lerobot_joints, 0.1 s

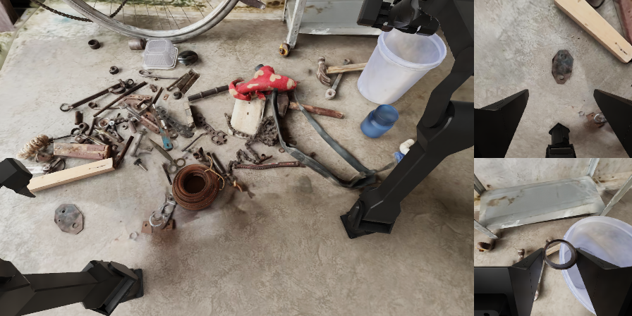R joints -22 110 109 -44 7 5, 480 -524 244, 60 -37 -70, -51 -86 2, 37. L joints 41 91 84 -85 0 3, 202 487 166, -2 -1 -100, 62 -79 0, 86. Camera -11 38 653, 41 -11 -91, -24 -97 0
{"right_j1.pos": -21.7, "right_j2.pos": 110.0, "right_j3.pos": 108.7, "right_j4.pos": -43.9, "right_j5.pos": 7.3, "right_j6.pos": 5.3, "right_grip.pos": 43, "left_j1.pos": 40.9, "left_j2.pos": 91.2, "left_j3.pos": 84.2, "left_j4.pos": -84.5, "left_j5.pos": 0.0, "left_j6.pos": 3.0, "left_grip.pos": 100}

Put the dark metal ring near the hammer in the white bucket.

{"right_j1.pos": -28.2, "right_j2.pos": 106.9, "right_j3.pos": 109.2, "right_j4.pos": -43.1, "right_j5.pos": 4.2, "right_j6.pos": 2.0, "right_grip.pos": 0, "left_j1.pos": 40.9, "left_j2.pos": 91.2, "left_j3.pos": 84.2, "left_j4.pos": -84.5, "left_j5.pos": 0.0, "left_j6.pos": 3.0, "left_grip.pos": 100}
